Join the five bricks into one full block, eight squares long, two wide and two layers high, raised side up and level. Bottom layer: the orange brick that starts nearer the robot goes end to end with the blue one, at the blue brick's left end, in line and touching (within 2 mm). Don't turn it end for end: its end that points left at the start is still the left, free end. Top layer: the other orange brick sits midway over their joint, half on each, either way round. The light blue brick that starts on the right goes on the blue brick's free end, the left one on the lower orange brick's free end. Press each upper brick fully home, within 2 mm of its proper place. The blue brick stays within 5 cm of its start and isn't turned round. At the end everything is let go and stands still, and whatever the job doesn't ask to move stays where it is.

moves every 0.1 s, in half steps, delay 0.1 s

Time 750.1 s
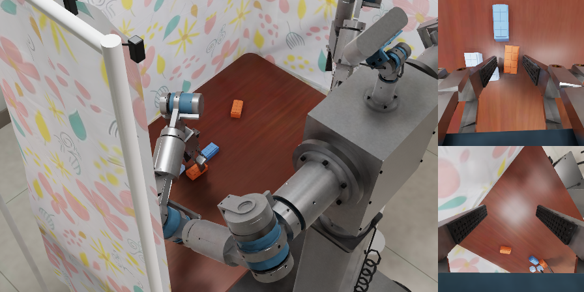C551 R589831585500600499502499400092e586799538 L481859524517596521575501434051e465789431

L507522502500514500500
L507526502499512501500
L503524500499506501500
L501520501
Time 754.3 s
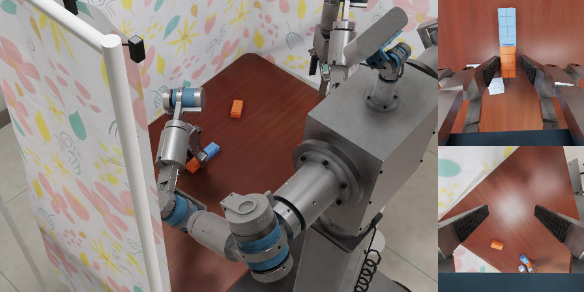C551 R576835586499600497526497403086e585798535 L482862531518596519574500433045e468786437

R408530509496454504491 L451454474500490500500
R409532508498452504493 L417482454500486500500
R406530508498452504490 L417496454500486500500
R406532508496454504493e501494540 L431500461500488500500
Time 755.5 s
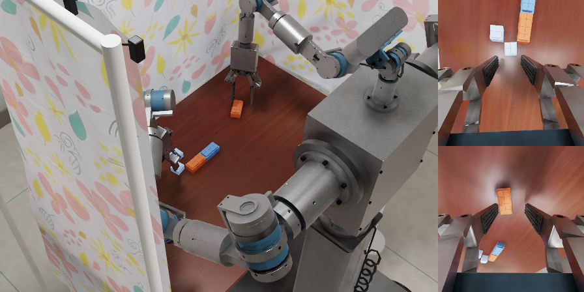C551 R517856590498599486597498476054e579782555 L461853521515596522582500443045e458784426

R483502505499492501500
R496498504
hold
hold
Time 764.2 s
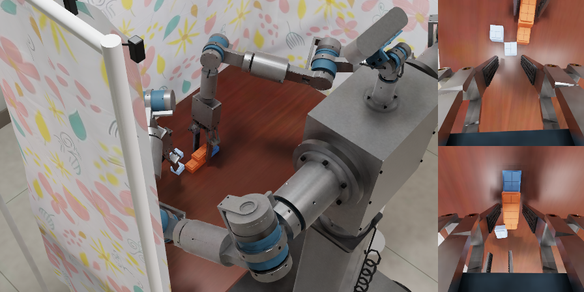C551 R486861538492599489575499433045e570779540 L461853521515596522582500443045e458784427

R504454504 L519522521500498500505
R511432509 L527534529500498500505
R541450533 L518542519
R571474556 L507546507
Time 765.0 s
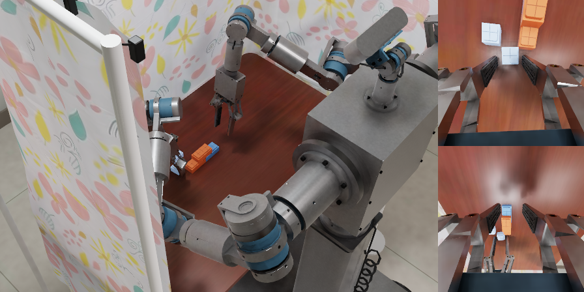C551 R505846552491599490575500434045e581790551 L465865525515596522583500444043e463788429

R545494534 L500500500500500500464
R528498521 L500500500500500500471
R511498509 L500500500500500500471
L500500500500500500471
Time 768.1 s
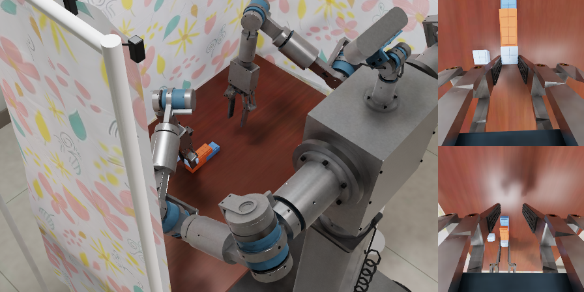C551 R514845559491599490575500434045e587794556 L476859526517596520574501433030e464786433

Le501500501
hold
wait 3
L501504501e501500501
L501512501e503504500
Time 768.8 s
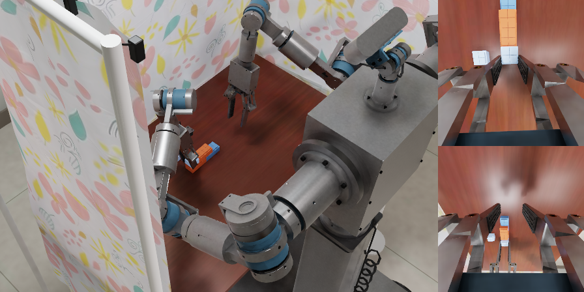C551 R514845559491599490575500434045e587794556 L477859527517596520574501433030e464786433

L501514501e503504500
L500508500e503502500
hold
hold
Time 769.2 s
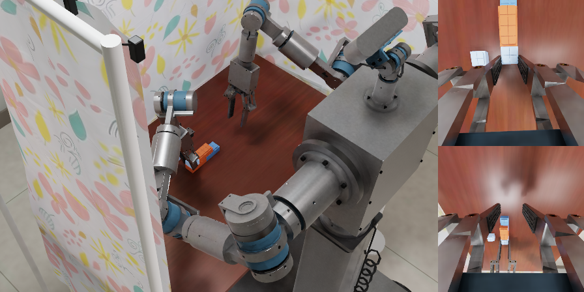C551 R514845559491599490575500434045e587794556 L477861527517596520575501433030e465787433

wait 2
L500500500500502500518
L500500500500502500518
L500500500500500500516
L500500500500500500505
hold
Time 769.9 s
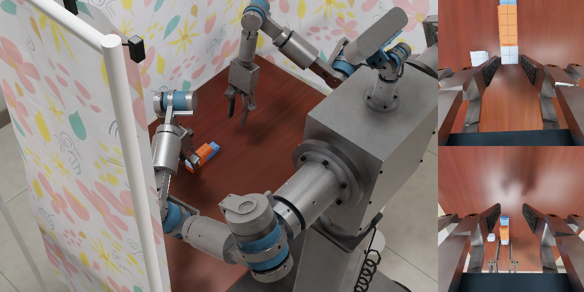C551 R514845559491599490575500434045e587794556 L477861527518596520574501433045e465787433

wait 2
L500486500
L500472500
L490458512
L478444526
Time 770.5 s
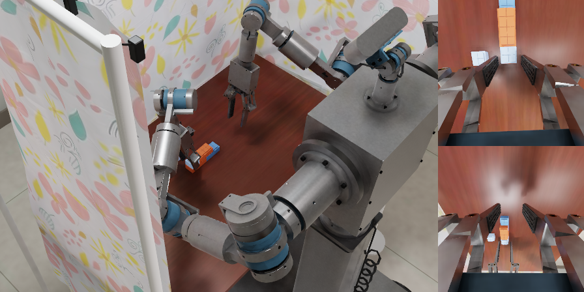C551 R514845559491599490575500434045e587794556 L477858527517596520574500433046e465785434

L463478548500496500506
L449516566500494500506
L463516551500496500505
L481510529
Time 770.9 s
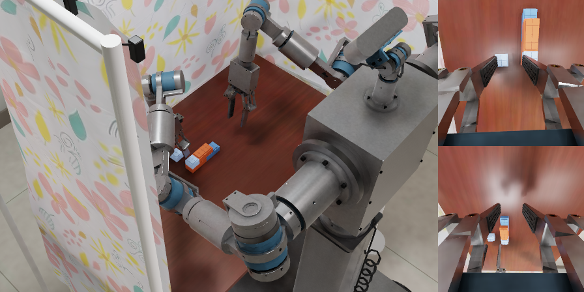C551 R514845559491599490575500434045e587794556 L468855537517597520576500435050e467776443

L490504515
L498500504
hold
hold
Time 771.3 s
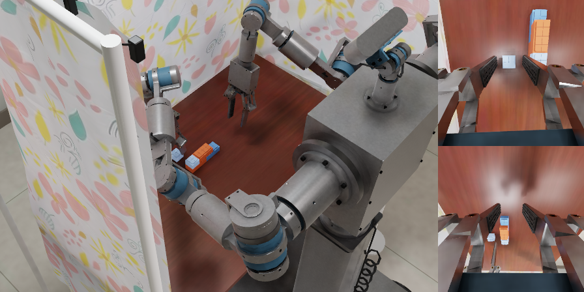C551 R514845559491599490575500434045e587794556 L466856540517596520576500435051e469773447

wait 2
L499508501
L496518501
L497534500500502500500
L500544500
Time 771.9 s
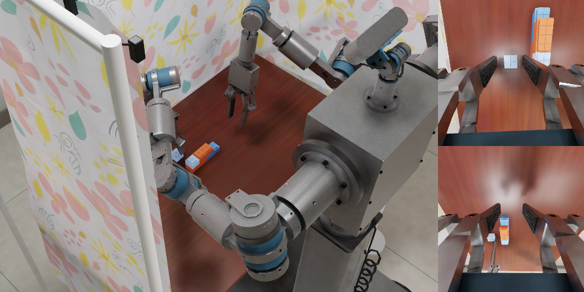C551 R514845559491599490575500434045e587794556 L465858540517596520576501435051e470774448

L501534499
L500522500
L500512500500500500460
L501502501500500500460
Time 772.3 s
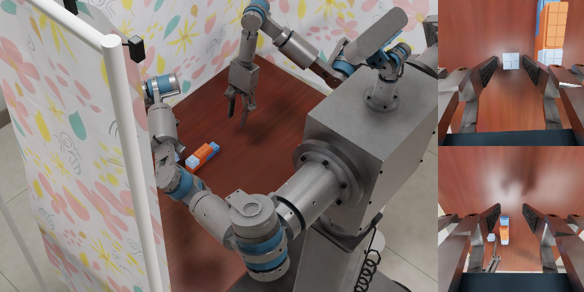C551 R514845559491599490575500434045e587794556 L465865540517596520575500434045e472775448

L500500500500500500462
L500500500500500500471
L500500500500500500471
L501500501500500500471
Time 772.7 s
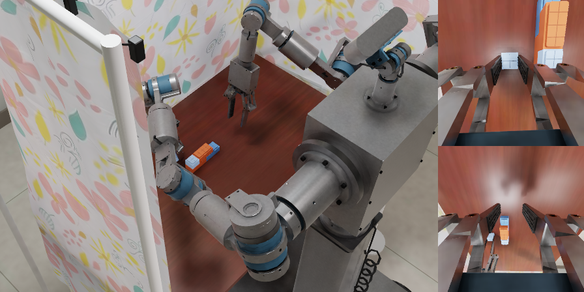C551 R514845559491599490575500434045e587794556 L465865540517596520575500434030e472775448

hold
Le492494497
Le492494497
hold
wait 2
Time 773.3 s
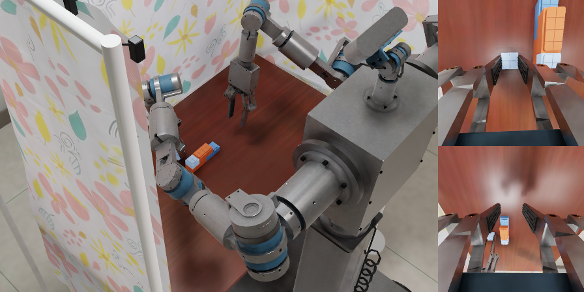C551 R514845559491599490575500434045e587794556 L467865541517596520575501433030e472774449

hold
hold
hold
hold
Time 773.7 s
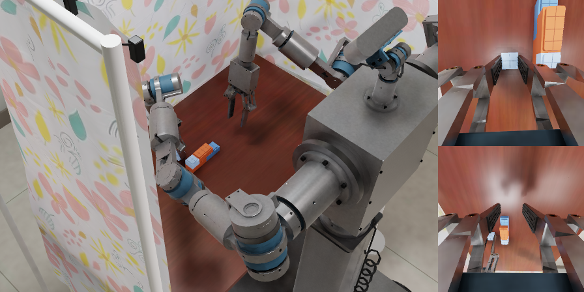C551 R514845559491599490575500434045e587794556 L467865541518596520575500433030e472774449

L499486499
L500474500
L501448499
L500424500
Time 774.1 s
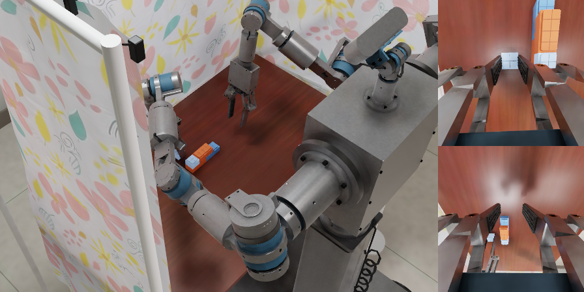C551 R514845559491599490575500434045e587794556 L467861541517596520575500434030e471773448

L542438513
L584460523
L605480528
L615494530e530494524
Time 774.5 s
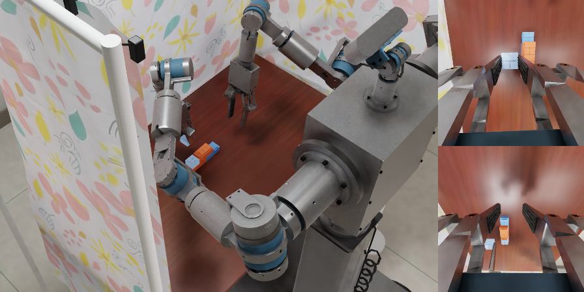C551 R514845559491599490575500434045e587794556 L477849544517596521576500435030e470770449

L604500527e527490524
L586498522
L543512512500502500490
L507524502
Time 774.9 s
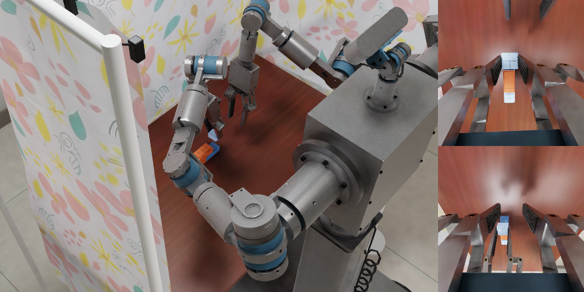C551 R514845559491599490575500434045e587794556 L498849549518596520575500434030e476770454

L496520496
L493516495
L496508498e489492497
Le490488498
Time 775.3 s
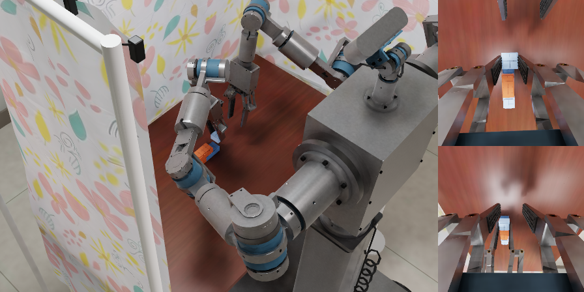C551 R514845559491599490575500434045e587794556 L498853549518596520575500433030e477771454

hold
hold
hold
L494510497e496506496
L482528489e491516487
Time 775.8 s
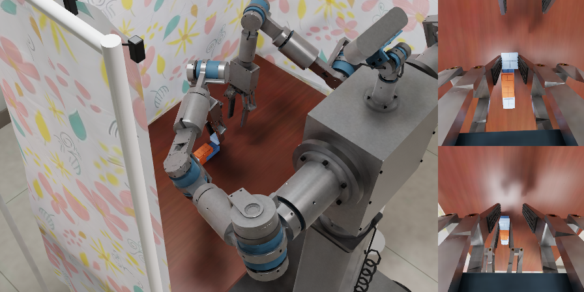C551 R514845559491599489575500434045e587794556 L498854549518596520575500433030e476771454

L481532485e491518484
L492516491e495510491
L499504499
hold
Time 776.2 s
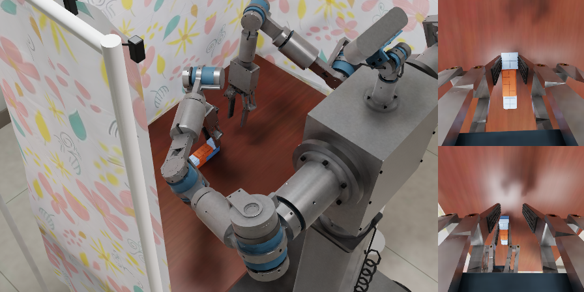C551 R514845559491599489575500434045e587794556 L495858547518596520575500434030e475773452

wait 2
L499506499e500502500
L496516498e501506499
L496518498e503508497
L499510499e501504499
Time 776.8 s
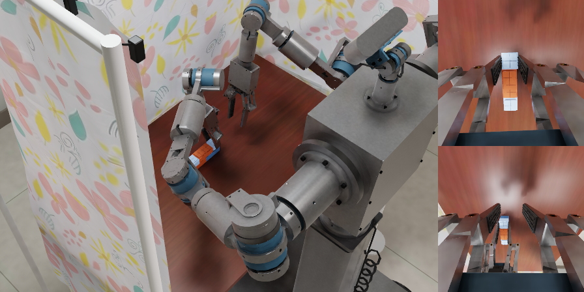C551 R514845559491599489575500434045e587794556 L495859547518596520575500433030e475773452

L499504499
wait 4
L499498499e500498500
L499490499e497496500
L499490499e497496500
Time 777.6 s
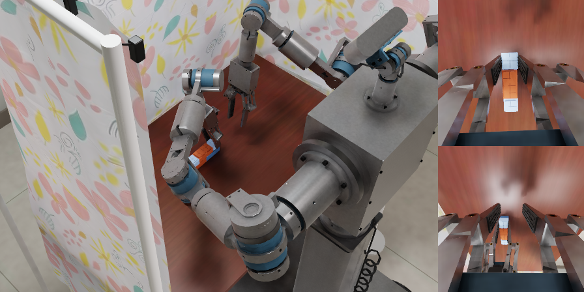C551 R514845559491599489575500434045e587794556 L495859547518596521575500433030e475773451

L500494500e497498500
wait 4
L499504499e499502499
L496510496e499506496
L496510496e499506496
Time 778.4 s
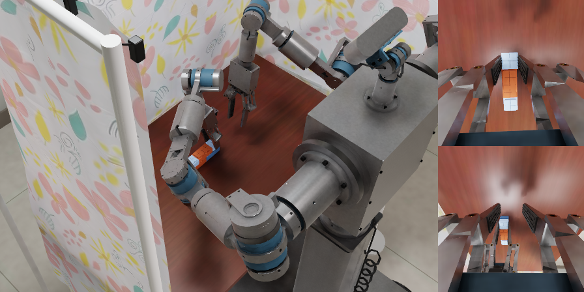C551 R514845559491599489575500434045e587794556 L494859546518596520575500433030e475773451

L499506499e499502499
hold
hold
hold
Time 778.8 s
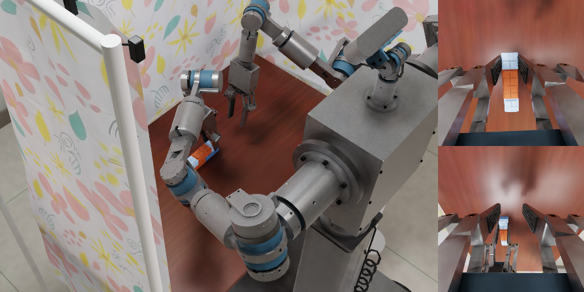C551 R514845559491599489575500434045e587794556 L494860546518596520575500434030e474774451

hold
L500500500500500500518
L500500500500500500518
L499500501500500500516
L500500500500500500505
hold
